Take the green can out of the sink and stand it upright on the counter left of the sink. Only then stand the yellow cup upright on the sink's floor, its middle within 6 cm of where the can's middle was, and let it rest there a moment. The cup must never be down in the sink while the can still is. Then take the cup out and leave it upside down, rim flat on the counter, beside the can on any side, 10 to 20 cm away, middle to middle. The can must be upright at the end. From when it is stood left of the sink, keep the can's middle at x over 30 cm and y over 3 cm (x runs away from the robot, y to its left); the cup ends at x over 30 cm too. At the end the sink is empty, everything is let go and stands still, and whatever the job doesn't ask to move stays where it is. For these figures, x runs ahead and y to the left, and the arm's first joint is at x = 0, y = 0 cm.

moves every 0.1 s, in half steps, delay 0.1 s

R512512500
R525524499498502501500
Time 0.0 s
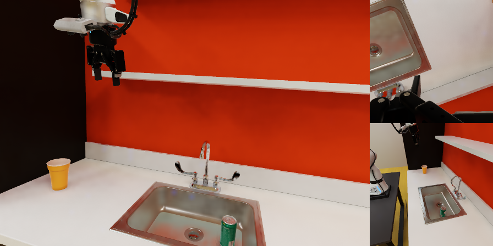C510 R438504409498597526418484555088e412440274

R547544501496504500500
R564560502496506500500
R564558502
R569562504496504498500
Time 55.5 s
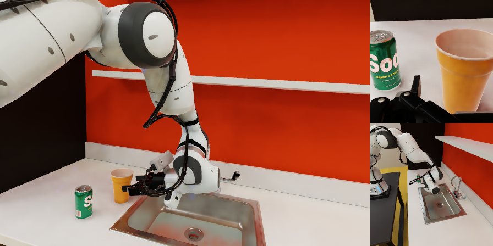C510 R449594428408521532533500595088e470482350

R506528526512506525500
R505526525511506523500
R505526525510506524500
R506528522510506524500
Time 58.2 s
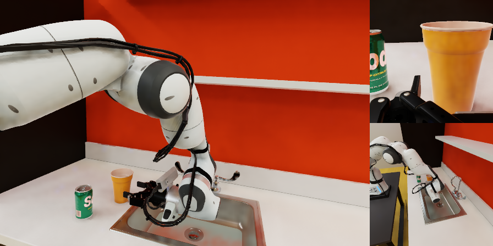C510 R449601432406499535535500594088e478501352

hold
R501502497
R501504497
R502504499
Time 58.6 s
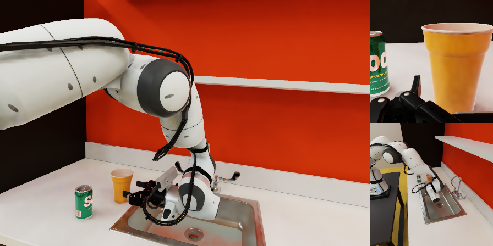C510 R449600432406499534534500594088e478501352

R502504499
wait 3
R486502508
R472502512
R450502522
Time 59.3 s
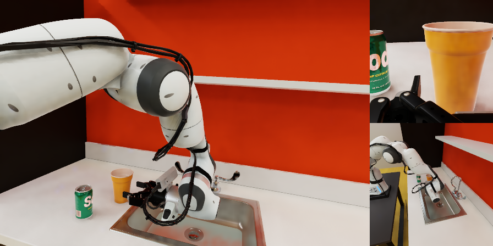C510 R449601432406499534534501594088e477501352

R437500530
R438496532
R447496529
R468494521502504499460
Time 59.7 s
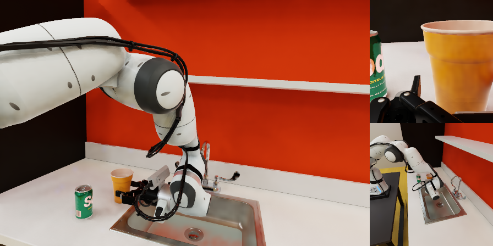C510 R439601435405501532532502595088e474500355

R486494513503506501460
R498492508503506501460
R502492508503506501460
R502494508504506502460
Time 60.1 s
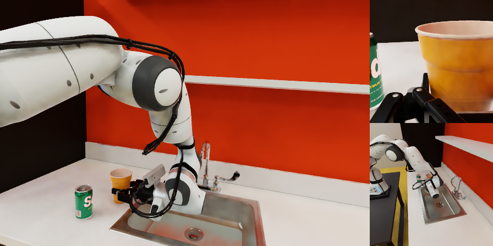C510 R437601435405501532532502595069e473499356

R502494508504506502460
R502494508504504502460
R503496505
R502496503
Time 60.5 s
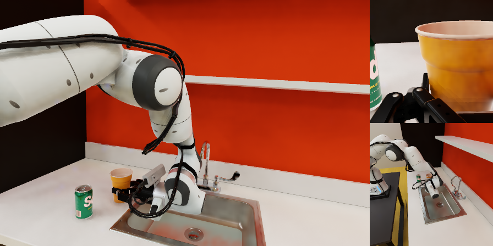C510 R437601436406501534534501594069e473498355

hold
hold
R498484501
R498466501
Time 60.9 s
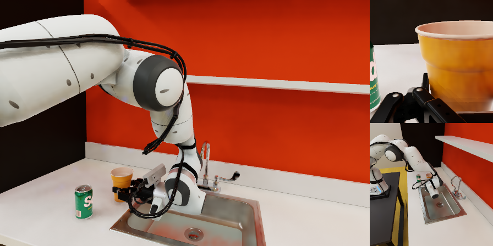C510 R438600436406500534534501594069e474498355

R500446500
R501430497
R500442496
R499458494
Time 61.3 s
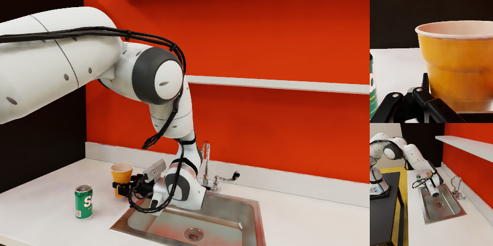C510 R438593437406500534534499594069e473494354

R499476494
R500490496
R501496497
R502496499
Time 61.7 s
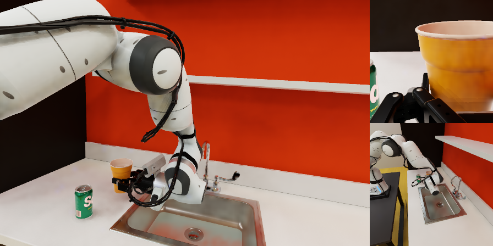C510 R437591437406500534534498594069e473491353

R503496501
R503496501
R503496501
R502496499
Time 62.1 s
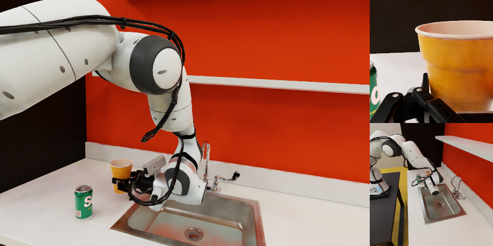C510 R437591436406500535535501594069e473490353

R502496499
hold
hold
hold
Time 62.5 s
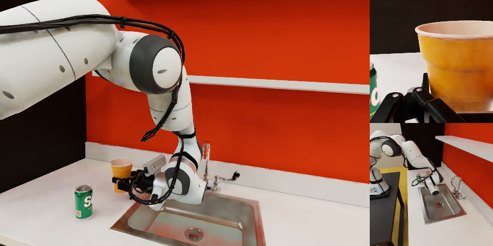C510 R437591437406500534534501594069e473490353

hold
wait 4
R498502501536500486490
R498502501572500472490
R498502501610500459490
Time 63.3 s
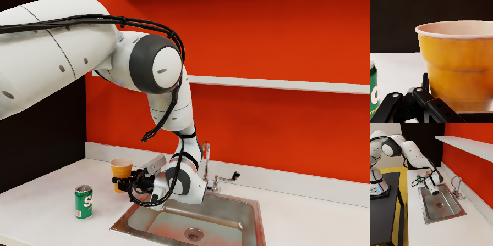C510 R438590436406500534534488593069e473490352

R498502501633500450490
R498504501640502446490
R496506498608502458490
R494508494611500456490
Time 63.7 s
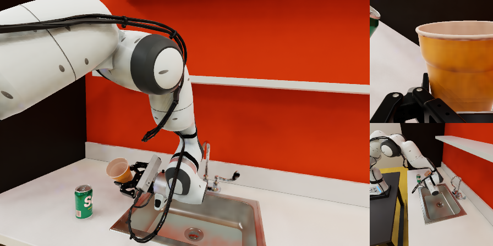C510 R438590437406499535527435571069e474490351

R492508493622500452490
R493510495635498446490
R491510496605498457490
R494512497609500457490
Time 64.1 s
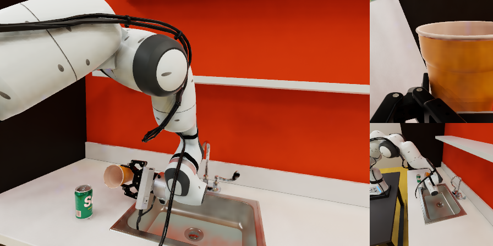C510 R438589437406499535509403523069e476490349

R493512500621500453490
R493514500640500446490
R495514499650500443490
R496516500651500445490
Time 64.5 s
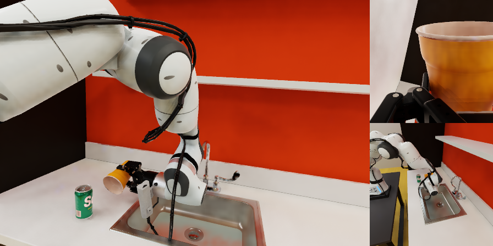C510 R438589436406500535484411457069e478491347

R496514500615500458490
R497514502616500457490
R496514505620500455490
R497514506631500451490
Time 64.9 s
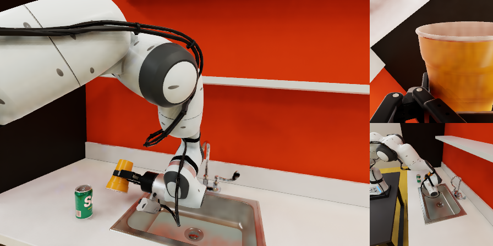C510 R438589435406500534469456416069e481493344

R501528509597500464490
R503540510560500476490
R504546511532500488490
R504540514521500492490e527556487
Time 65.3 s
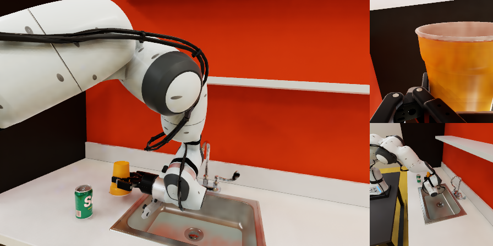C510 R438591435406500534466491406069e483495343

R504538514515500494490e528554484
R505532513514502496490
R508530514512502497490
R508532514510502497490
